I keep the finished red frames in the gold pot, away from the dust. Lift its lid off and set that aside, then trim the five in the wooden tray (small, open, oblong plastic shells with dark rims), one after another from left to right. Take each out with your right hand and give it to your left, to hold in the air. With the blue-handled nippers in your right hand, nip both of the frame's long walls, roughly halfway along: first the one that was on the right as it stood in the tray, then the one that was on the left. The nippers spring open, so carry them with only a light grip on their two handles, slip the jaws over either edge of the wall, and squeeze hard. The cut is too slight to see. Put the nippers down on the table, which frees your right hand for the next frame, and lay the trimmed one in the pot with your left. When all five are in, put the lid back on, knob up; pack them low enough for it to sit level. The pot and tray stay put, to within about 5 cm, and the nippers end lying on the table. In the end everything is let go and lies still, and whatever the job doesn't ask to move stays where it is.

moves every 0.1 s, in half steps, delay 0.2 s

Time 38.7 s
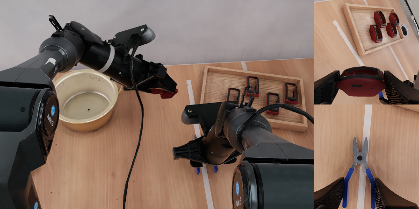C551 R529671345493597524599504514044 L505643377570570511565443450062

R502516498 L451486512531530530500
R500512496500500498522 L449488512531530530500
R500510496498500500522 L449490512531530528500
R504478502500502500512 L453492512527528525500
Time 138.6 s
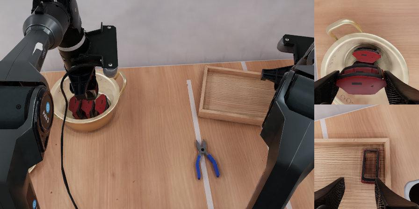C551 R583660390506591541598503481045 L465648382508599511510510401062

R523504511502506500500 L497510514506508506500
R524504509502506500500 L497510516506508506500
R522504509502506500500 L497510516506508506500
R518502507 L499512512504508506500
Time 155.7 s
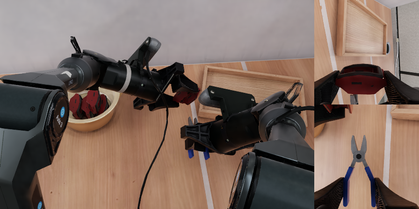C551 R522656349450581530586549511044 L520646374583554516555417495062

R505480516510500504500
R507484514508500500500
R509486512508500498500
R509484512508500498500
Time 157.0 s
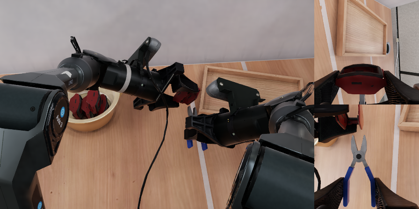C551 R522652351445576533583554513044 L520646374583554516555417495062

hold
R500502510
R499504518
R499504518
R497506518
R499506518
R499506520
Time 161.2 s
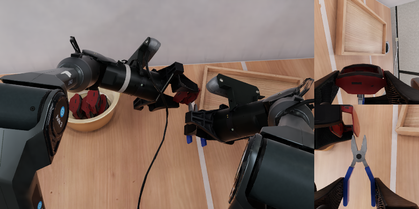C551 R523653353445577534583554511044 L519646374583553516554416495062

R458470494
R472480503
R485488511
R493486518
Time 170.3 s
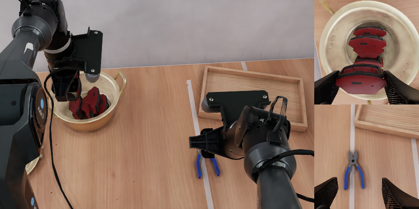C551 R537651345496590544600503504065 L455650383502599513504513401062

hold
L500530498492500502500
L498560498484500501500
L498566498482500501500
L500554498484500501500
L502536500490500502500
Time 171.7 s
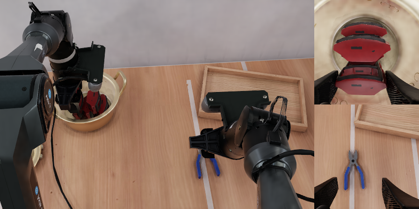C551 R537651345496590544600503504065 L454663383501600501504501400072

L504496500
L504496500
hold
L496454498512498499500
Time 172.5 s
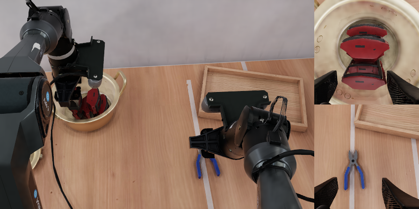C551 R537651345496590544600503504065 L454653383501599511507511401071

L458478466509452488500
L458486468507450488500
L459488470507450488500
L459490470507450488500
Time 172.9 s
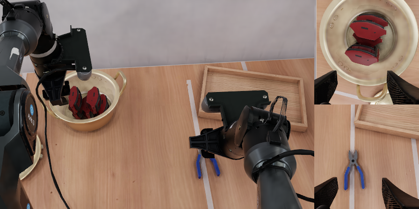C551 R537651345496590544600503504065 L448647378502599516531515406071

L460490468507450488500
L460490468507450488500
L460488468507450488500
L460488468505450488500
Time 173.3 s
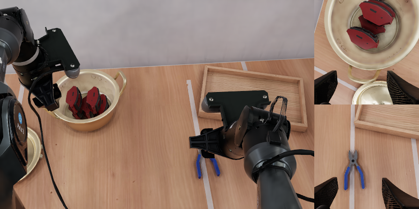C551 R537651345496590544600503504065 L441646373502598518556514418071

L460490468505450488500
L460492468507450488500
L460496468507448488500
L460500468507448488500
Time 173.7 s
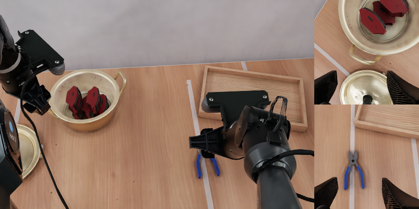C551 R537651345496590544600503504065 L435645368502598520576512436071

L460504468506450490500
L460510468506450490494
L460514468506450490494
L460524468507450488488
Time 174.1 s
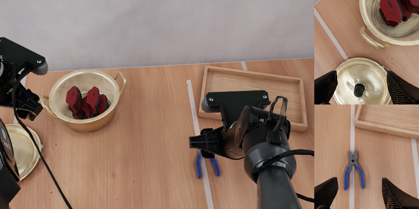C551 R537651345496590544600503504065 L428646363500598522591509460068

L459532470507450488488
L461540472506452490488
L467540474506458492491
L471538479506464494495
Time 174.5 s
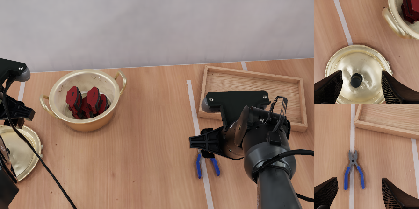C551 R537651345496590544600503504065 L422651358500597523599504485052

L481524487504476496500
L484522491504480496500
L486522491504482496500
L487524487502482496500
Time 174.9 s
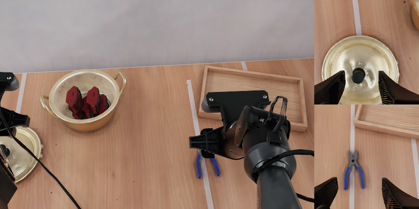C551 R537651345496590544600503504065 L419655356498597525600502500048

L487524487502484496500
L489522489502486496500
L489522489502486496500
L489522489500486496500
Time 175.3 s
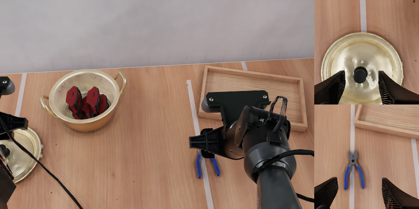C551 R537651345496590544600503504065 L417658354497597526600501507048

L490520492500486496500
L492514494500490496500
L496510494502492498500
L496508496
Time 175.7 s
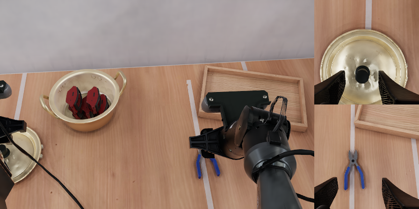C551 R537651345496590544600503504065 L416660353497597526599500512048

L498506496
L498504496
L498504498
hold
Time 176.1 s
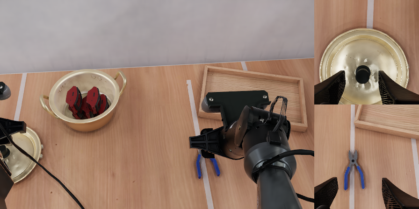C551 R537651345496590544600503504065 L416661353497596526599500514048

hold
hold
hold
L500514500
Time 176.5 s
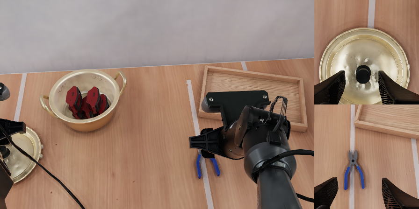C551 R537651345496590544600503504065 L416661353497596527599499515048

L500530500
L500536502
L500536502
L500526502
L500518502
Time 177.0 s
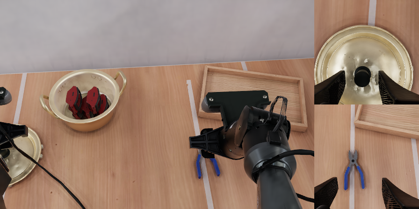C551 R537651345496590544600503504065 L416666353497596527599499517048

L500512502
L502508502
L502506500498504500494
L502504500498504500494
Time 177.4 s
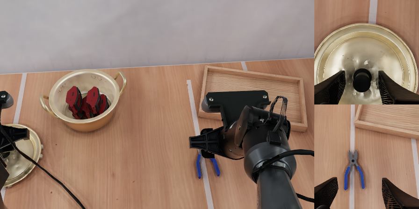C551 R537651345496590544600503504065 L415668353496596527599499517048

L502502500498504500488
L502502500498504500488
L502502500498504500488
L500500500500504500488
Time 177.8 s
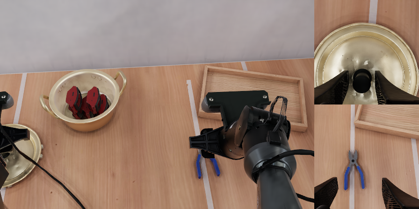C551 R537651345496590544600503504065 L415669353497596527599499517033

L500500500500502500488
L500500500500502500488
L500500500500500500494
L500500500500500500494
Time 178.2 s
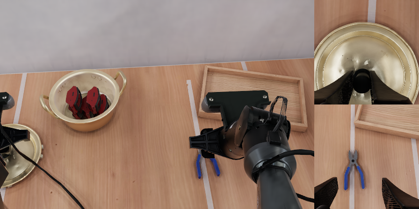C551 R537651345496590544600503504066 L416669353497596526599499515024

L500450500500500500494
L500402500500500500504
L502364502
L504348504
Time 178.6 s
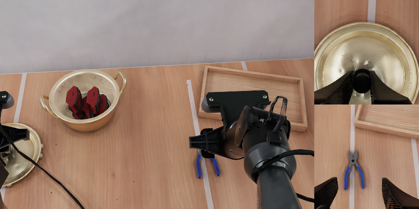C551 R537651345496590544600503504066 L416664353498596526599498514024

L527384515500500502500
L551422529500504502500
L568450539500506500500
L572468544500508500500
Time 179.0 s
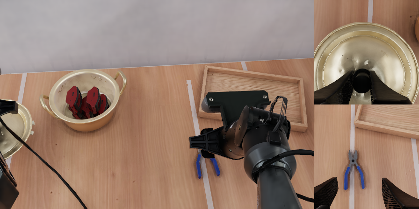C551 R537651345496590544600503504066 L418645356498596526599499514024

L572478548500506502500
L572486550500506502500
L552492537
L552496537500504502500
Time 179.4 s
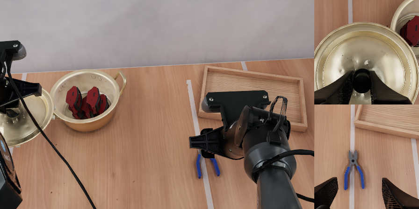C551 R537651345496590544600503504066 L431641364499597526600498509024

L558496541500506502500
L568496549500508502500
L552494539
L552494539502504502500
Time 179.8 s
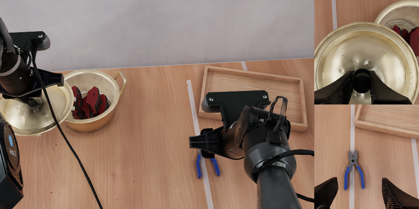C551 R537651345496590544600503504066 L440642371500597525600499505024

L558494541502504502500
L562494545502506502500
L554494539
L543502530
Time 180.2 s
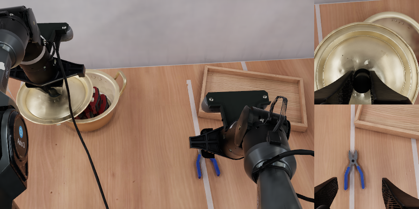C551 R537651345496590544600503504066 L450642377501597526600499501024

L533508524500502502500
L525512519
L521508519
L517504519504502502500
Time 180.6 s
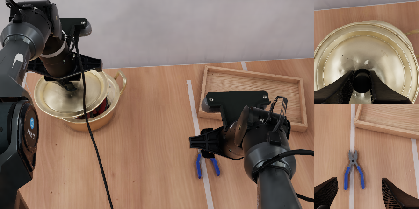C551 R537651345496590544600503504066 L456644381502597524600498500024

L515500521506502502500
L513500521506502502500
L513500521506502502500
L513500521506502502500
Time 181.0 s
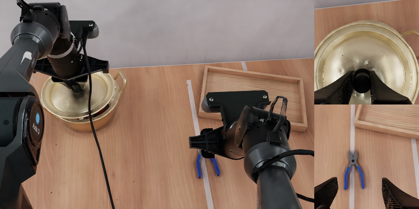C551 R537651345496590544600503504066 L459646382502597523600499499024

L511496519508500502500
L507492514508500502500
L503490512508500502500
L502492510506500502500
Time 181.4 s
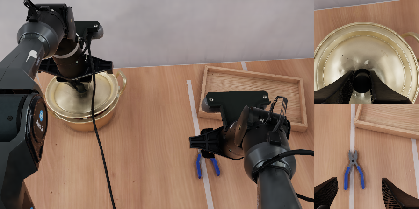C551 R537651345496590544600503504066 L460647383502597523600499498024

L502492510
L502492510
L502492508
L502492506
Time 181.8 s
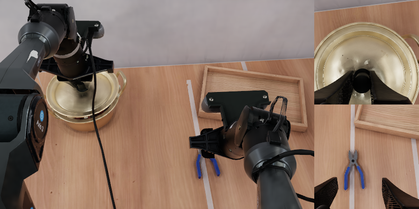C551 R537651345496590544600503504066 L460647384501597524600499498024

L500494504
L500496502
hold
hold
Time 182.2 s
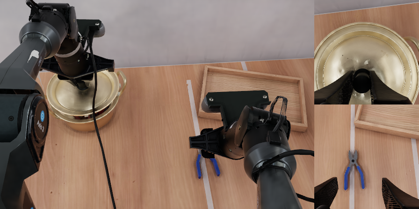C551 R537651345496590544600503504066 L461647385501597525600500498024

hold
L500508500
L500518500500500504500
L500524498
L500532494498500506500
L500532492496500504500
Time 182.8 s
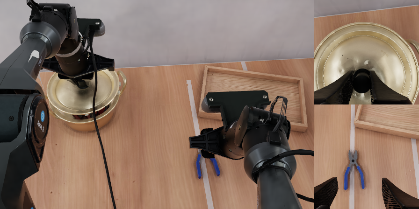C551 R537651345496590544600503504066 L461647386499596527600501498024

L500532492496500504500
L498528494494500502500
L498524494494500502500
L498520492494500502533
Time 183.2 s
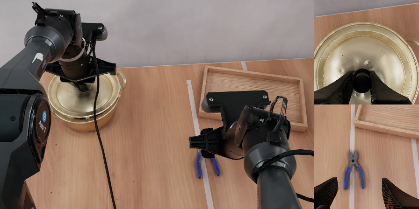C551 R537651345496590544600503504066 L461650385498596527600503498024

L500516492496500502533
L500516492496500502522
L500516492
L498514492
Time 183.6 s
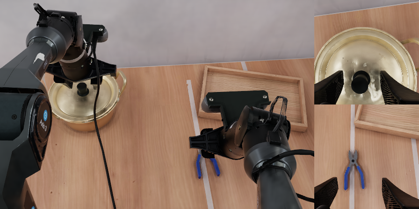C551 R537651345496590544600503504066 L461651385497596527600504498056

L500510494
L500506496
L500464492502500498500
L499424486506500498500
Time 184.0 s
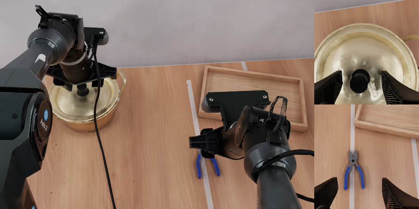C551 R537651345496590544600503504066 L461652385497597525600504498056

L498408456518500497500
L497404432532500494500
L497430432532502494500
L498456452524502493500
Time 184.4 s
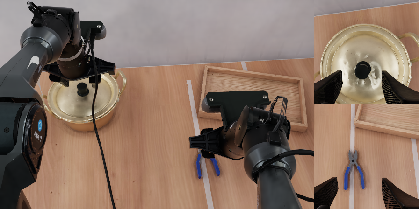C551 R537651345496590544600503504066 L460641379497594533600504498056

L497470470518500495500
L497476478516500497500
L499478482514500497500
L499480486512500497500
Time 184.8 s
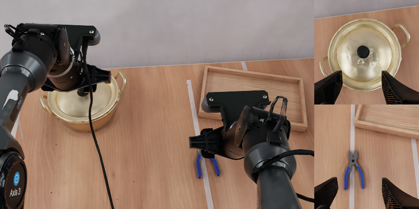C551 R537651345496590544600503504066 L461637371500590543600502497056

L499480488510498497500
L497480486510498497500
L497482486510500497500
L496484492508500496500
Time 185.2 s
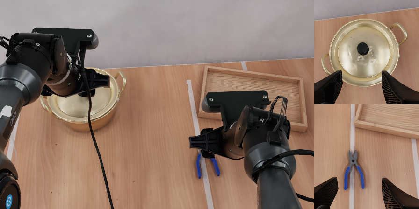C551 R537651345496590544600503504066 L461635369500589546600501497056

L498486498506500498500
L498488500
L498488500
L498488500
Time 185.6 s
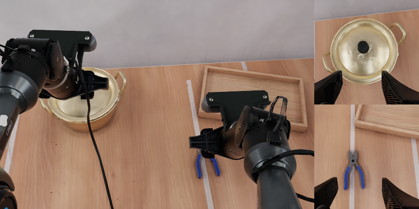C551 R537651345496590544600503504066 L461634368501588548600500497056

L496490500
L498492502
L498496502
L500498500
hold
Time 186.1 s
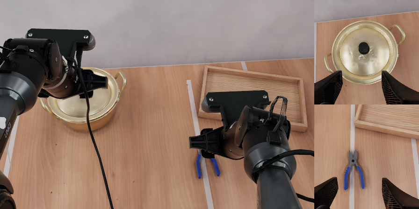C551 R537651345496590544600503504066 L460633368501587549600500498056

hold
hold
hold
hold
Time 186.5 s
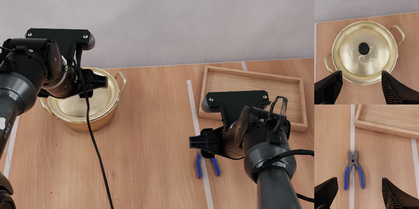C551 R537651345496590544600503504066 L460633368501587550600500498056

hold
hold
hold
hold
